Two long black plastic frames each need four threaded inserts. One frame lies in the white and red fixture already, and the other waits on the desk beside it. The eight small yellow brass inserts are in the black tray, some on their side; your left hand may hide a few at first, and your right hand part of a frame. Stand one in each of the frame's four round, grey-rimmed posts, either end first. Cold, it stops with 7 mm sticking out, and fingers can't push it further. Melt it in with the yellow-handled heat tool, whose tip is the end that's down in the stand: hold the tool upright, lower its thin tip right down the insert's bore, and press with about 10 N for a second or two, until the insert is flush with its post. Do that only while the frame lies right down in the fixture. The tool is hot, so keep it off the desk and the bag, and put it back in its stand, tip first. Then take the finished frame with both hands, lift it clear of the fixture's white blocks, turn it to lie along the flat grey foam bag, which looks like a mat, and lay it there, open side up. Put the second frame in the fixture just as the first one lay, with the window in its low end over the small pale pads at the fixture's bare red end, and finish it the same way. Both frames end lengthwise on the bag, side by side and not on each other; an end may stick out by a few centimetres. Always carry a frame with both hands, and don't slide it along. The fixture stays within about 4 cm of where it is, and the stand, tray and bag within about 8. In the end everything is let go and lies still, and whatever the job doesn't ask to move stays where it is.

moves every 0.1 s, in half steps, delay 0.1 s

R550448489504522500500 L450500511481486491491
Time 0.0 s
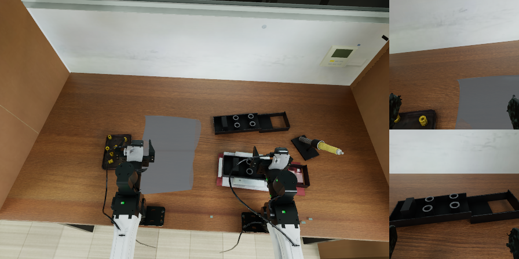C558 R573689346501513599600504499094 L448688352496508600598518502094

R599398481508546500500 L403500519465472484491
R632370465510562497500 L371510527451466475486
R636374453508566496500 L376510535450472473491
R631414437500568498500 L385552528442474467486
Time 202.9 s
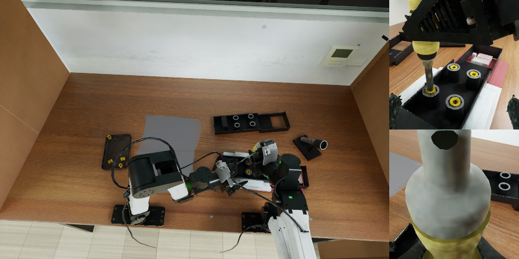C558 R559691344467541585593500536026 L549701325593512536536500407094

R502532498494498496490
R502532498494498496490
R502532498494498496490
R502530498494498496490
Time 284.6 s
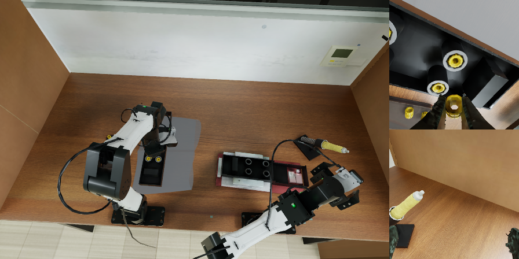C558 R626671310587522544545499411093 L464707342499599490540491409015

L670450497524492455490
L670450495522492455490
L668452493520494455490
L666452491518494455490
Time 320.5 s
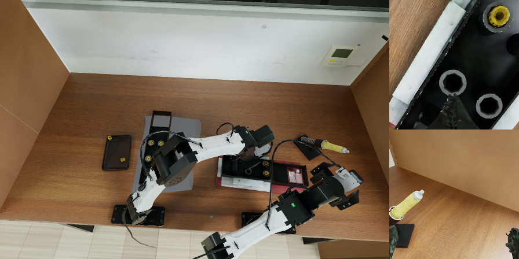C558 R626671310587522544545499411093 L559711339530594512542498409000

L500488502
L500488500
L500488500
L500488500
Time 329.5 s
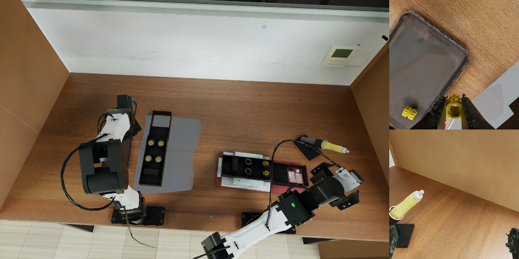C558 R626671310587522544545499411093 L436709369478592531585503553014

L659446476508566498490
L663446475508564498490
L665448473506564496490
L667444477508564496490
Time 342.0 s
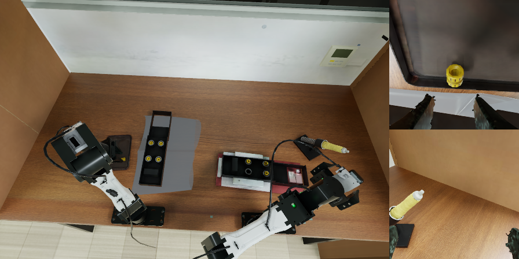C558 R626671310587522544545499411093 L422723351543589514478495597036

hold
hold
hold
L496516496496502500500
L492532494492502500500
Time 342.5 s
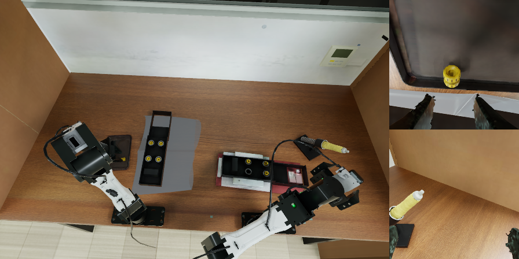C558 R626671310587522544545499411093 L421723351543589514478495597036

L494542494490502499500
L498542494490502499500
L498524496494502498500
L500510496
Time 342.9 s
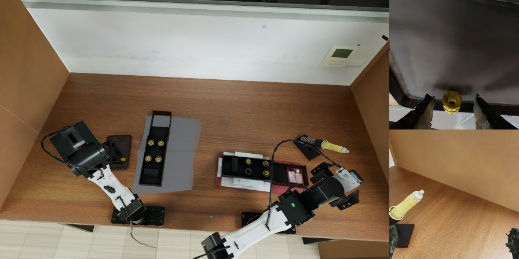C558 R626671310587522544545499411093 L421729351544589510478500598036

hold
hold
L500502496498502502464
L500502496498502502464
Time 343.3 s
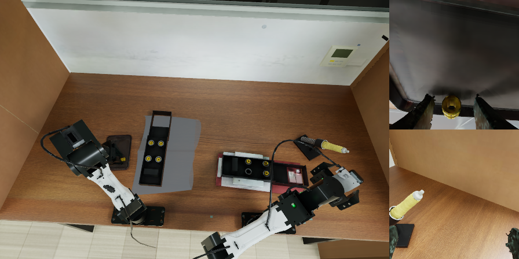C558 R626671310587522544545499411093 L420730351544589510478500598014

L502502498500502500487
L502502498500502500487
L502502498500502500487
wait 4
L498474504500500502490
L492448508502500502490
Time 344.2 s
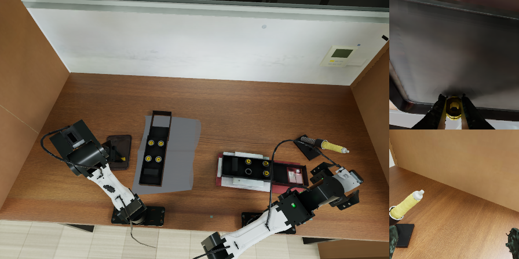C558 R626671310587522544545499411093 L420730350544589509479501598014

L494440506
L498442506506500504490
L522436501512510507490
L544428500521520511490
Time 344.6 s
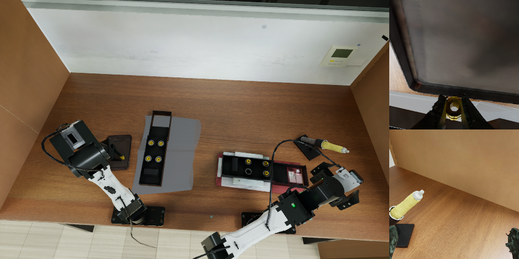C558 R626671310587522544545499411093 L421723349545589508479502598014

L584416494535538518490
L621414484541552520490
L641420479547562520490
L643426478549564519490
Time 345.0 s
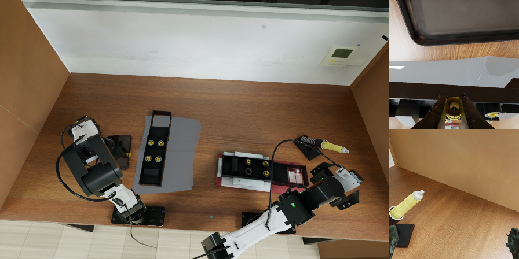C558 R626671310587522544545499411093 L434711348537592514501484599014

L647436476549564519490
L647442476549564519490
L645452472547562520490
L641460471543558522490
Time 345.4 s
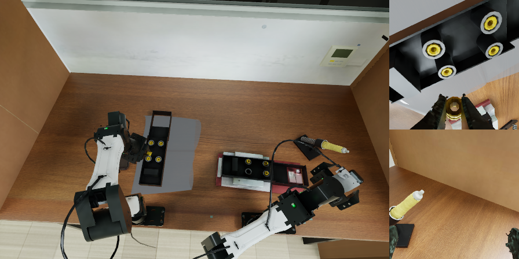C558 R626671310587522544545499411093 L463698345534589530548456576014

L637468471543554522490
L631474473543550524490
L623480475545546526490
L619484480548544528490
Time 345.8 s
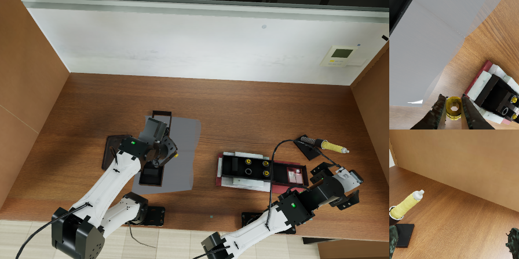C558 R626671310587522544545499411093 L487692340539584538574447541014

L617490484550544527490
L622492488552546527490
L626488491558548527490
L632482495561554525490
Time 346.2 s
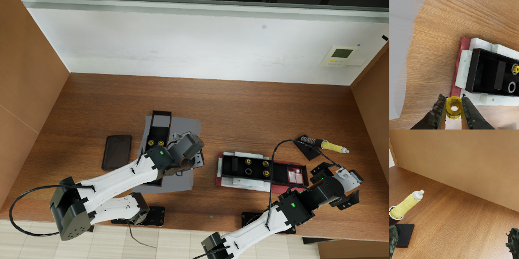C558 R626671310587522544545499411093 L514693334543578546588453496014

L636482495563556525490
L638488493563560525490
L636504489562562529490
L633518485562564533490
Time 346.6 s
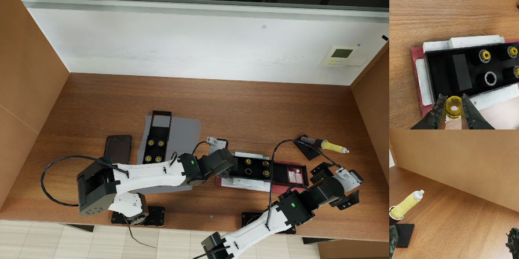C558 R626671310587522544545499411093 L539695331552568552584469456014

L611540482554558533490
L591556481548554534490
L559554487531536524490
L544544490521520513490
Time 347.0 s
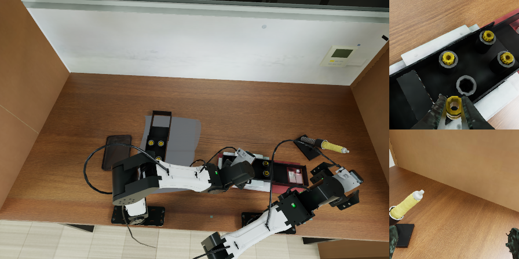C558 R626671310587522544545499411093 L554708328556565551571495429014

L530512494512510503490
L520494495508504500490
L514482497506502496490
L514478497504502494490
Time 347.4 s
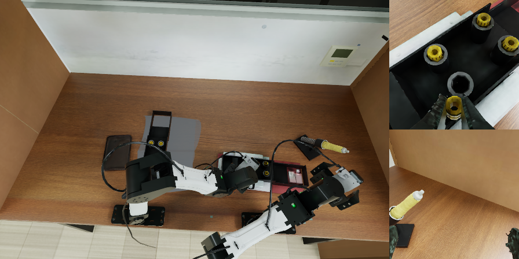C558 R626671310587522544545499411093 L556712328555565552568500427014

L514480497504502494490
L512480495
L512482495
L508484498
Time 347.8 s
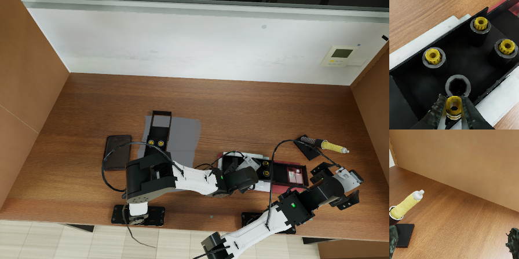C558 R626671310587522544545499411093 L557711327556564552568500426014

L506488500
L502492502
L502492500
L500494500
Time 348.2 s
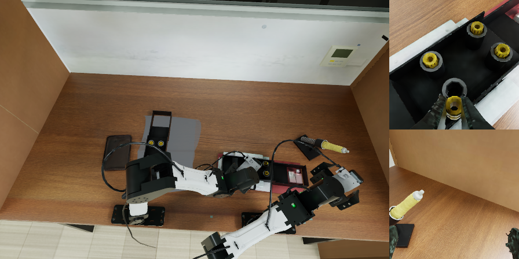C558 R626671310587522544545499411093 L557710327557563552568500426014

L500494500
L500494500
L500494500
L500494500
L500496500
L500496500
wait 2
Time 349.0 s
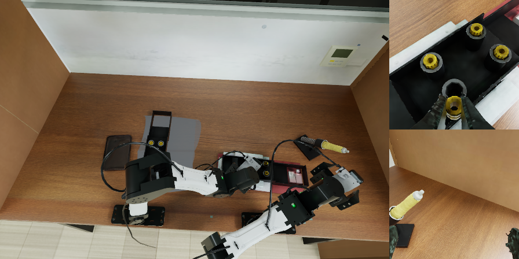C558 R626671310587522544545499411093 L558710327557563552568500426014

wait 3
L511504509504496496490
L519508521510492491490
L515522519508492498490
L503546512502494508490
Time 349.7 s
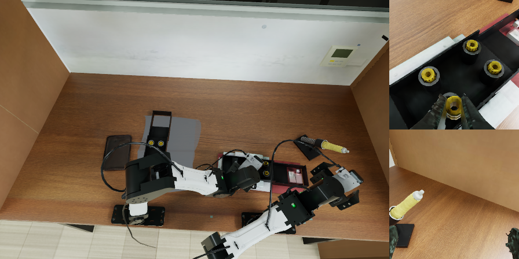C558 R626671310587522544545499411093 L560706329561557555569497427014

L494554506501496512490
L496546504501498510490
L496540502499498510490
L494538500499500510490
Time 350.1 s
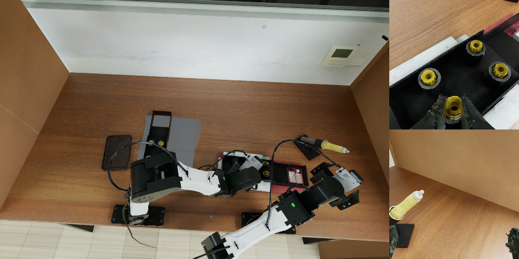C558 R626671310587522544545499411093 L561709330559557557570499429014

L496536502498500508490
L496536502498498508490
L496542502499498510490
L496546502499500510490
L496542502498500508490
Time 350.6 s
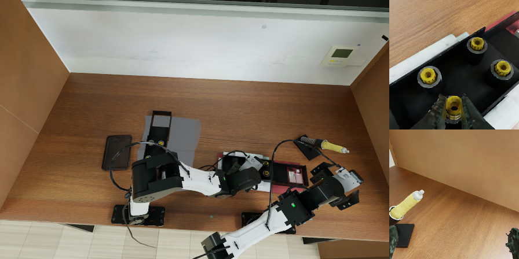C558 R626671310587522544545499411093 L561711330558558557570499429014

L496538502498500508490
L494536500498500508490
L494536500499500510490
L494536500499500510490
L494536500499500510490
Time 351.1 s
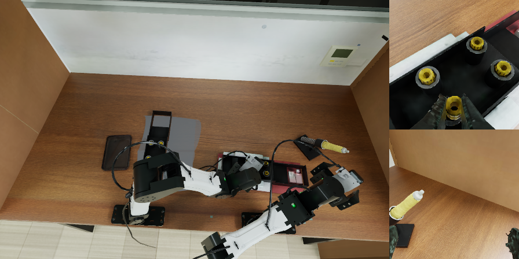C558 R626671310587522544545499411093 L561711330559558557570499429014

L494530500498498508490
L496518500
L496516498
L496514496
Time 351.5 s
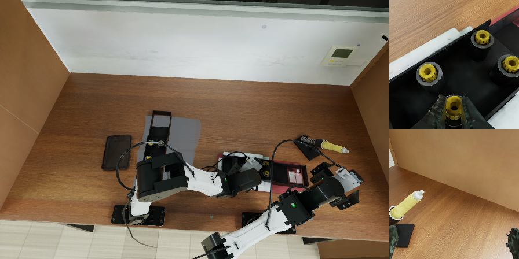C558 R626671310587522544545499411093 L561714331556559558571502429014

L498508496
L498506496
L498506496
L498504496
L498504498
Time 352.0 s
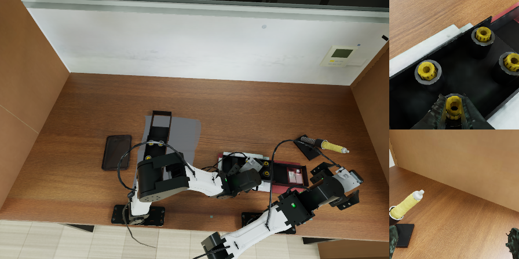C558 R626671310587522544545499411093 L561715331556560557570502429014

L498504498
hold
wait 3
R513510527519508517500 L498502500500500500519
R527518555536516534500 L498502500500500500519
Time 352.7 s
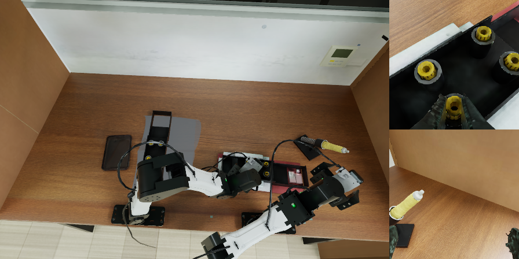C558 R626670311587522545546501411093 L561715330556560557571502429017

R538530576551524551482 L498502500500502500515
R542530574559536559482
R536518580565542559491
R529514589569542558500 L498496502
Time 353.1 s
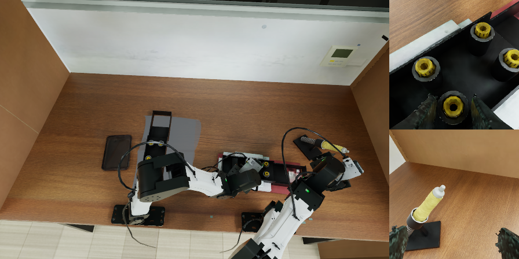C558 R631679327580538546535532412076 L561716330556561556570501429032

R513538591567542561500 L500472502
R497558592564542565500 L500450502
R506562574549536552500 L500440500
R523548559540530534500 L508422500503498490500
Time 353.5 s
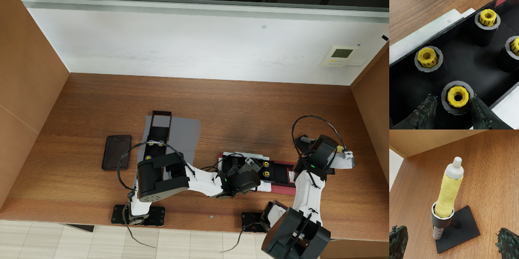C558 R631692343572554544505558419076 L558717329553565554569504428032

R524516535527522517500 L508420502505498486500
R513498517516512507500 L510420499507498486500
R509482510512508501500 L502424500511508477511
R509478510508504498500 L492430498515518471511
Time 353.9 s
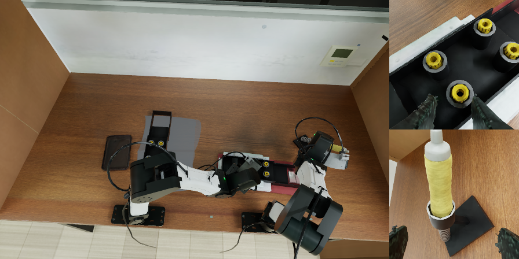C558 R633697346571556543494565424076 L558710329557561555569501428037

R507480510506504498500 L472442497520532465522
R507480510506504498500 L458460494524544467518
R506486506 L450472499528550466526
R502494502 L454476492530554468518
